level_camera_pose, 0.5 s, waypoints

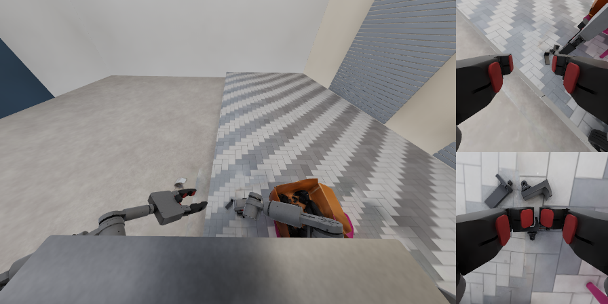R 123 1003 402, -2 97 26, 100 0 7, 2. L -186 810 392, 56 66 50, 67 0 -75, 106. Base. Camera 1032, 1 70 72, 100 -1 0
R531751351498597526600500507002 L454703348556566550567500425106 B500500500

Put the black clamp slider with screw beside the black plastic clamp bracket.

R530750350497597526600501508024 L453703348556566550567499426106
